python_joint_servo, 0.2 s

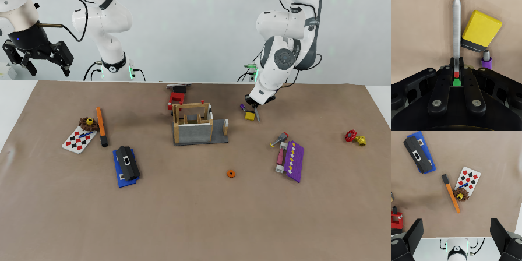R joints 7 -3 -8 -90 -1 83 1, 517 -412 371, -8 -1 -100, -1 -100 1, 88. L joints -14 -13 -11 -153 -11 125 -19, 305 268 25, -29 -3 -96, 11 -99 0, 9. Camera 1073 -34 853, -60 3 -80, 2 100 3
right.servo_j([0.124, -0.045, -0.141, -1.579, -0.020, 1.452, 0.019])
right.gripper.move(0.088)
left.servo_j([-0.237, -0.219, -0.193, -2.664, -0.201, 2.185, -0.330])
left.gripper.move(0.009)

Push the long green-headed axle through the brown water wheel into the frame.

left.servo_j([-0.208, -0.337, -0.157, -2.671, -0.216, 2.099, -0.403])
left.gripper.move(0.000)
